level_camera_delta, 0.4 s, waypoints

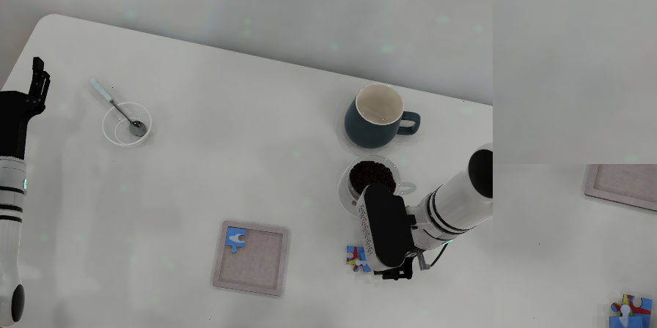R 204 768 189, -16 99 -3, -11 1 99, 28. L -333 609 426, -2 -16 99, 100 -6 1, 62. Camera 803, 0 91 41, 100 0 0

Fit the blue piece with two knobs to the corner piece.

R375497521501518500498
